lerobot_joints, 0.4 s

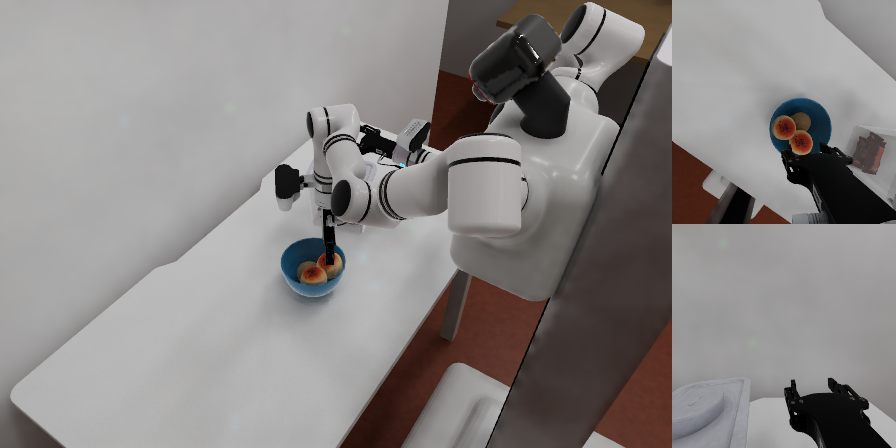R joints 26 121 3 7 -73 -67 -3, 505 -290 155, 100 -1 -3, -1 -100 6, 62. L joints -67 -127 -86 -50 -26 92 99, 348 49 113, 0 0 -100, 65 -76 0, 62. Camera -136 744 1006, 40 -60 -70, -83 -56 0
{"right_j1.pos": 26.4, "right_j2.pos": 120.7, "right_j3.pos": 2.7, "right_j4.pos": 6.9, "right_j5.pos": -73.3, "right_j6.pos": -67.4, "right_j7.pos": -2.7, "right_grip.pos": 100, "left_j1.pos": -66.9, "left_j2.pos": -126.5, "left_j3.pos": -86.4, "left_j4.pos": -50.4, "left_j5.pos": -26.0, "left_j6.pos": 92.1, "left_j7.pos": 99.5, "left_grip.pos": 100}

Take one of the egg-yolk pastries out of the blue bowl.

{"right_j1.pos": 26.4, "right_j2.pos": 120.7, "right_j3.pos": 2.7, "right_j4.pos": 6.9, "right_j5.pos": -73.3, "right_j6.pos": -67.4, "right_j7.pos": -2.7, "right_grip.pos": 100, "left_j1.pos": -68.8, "left_j2.pos": -127.2, "left_j3.pos": -81.2, "left_j4.pos": -38.8, "left_j5.pos": -30.0, "left_j6.pos": 81.6, "left_j7.pos": 93.3, "left_grip.pos": 100}
